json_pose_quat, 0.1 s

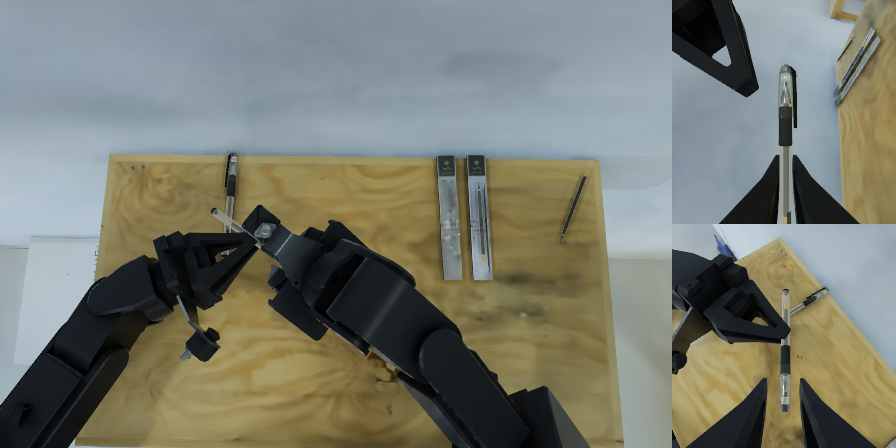R 425 -12 169, 35 50 -79, 82 -57 0, 25. L 454 40 115, 44 -89 13, -15 -22 -96, 10. Camera 312 -73 826, 23 2 -97, 3 -100 -1
{"right": {"position": [0.425, -0.012, 0.169], "rotation": [0.150, -0.839, -0.438, -0.286], "gripper": 0.025}, "left": {"position": [0.454, 0.040, 0.115], "rotation": [0.085, -0.224, 0.620, -0.747], "gripper": 0.010}}

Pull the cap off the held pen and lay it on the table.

{"right": {"position": [0.426, -0.012, 0.157], "rotation": [0.151, -0.840, -0.436, -0.285], "gripper": 0.026}, "left": {"gripper": 0.000}}
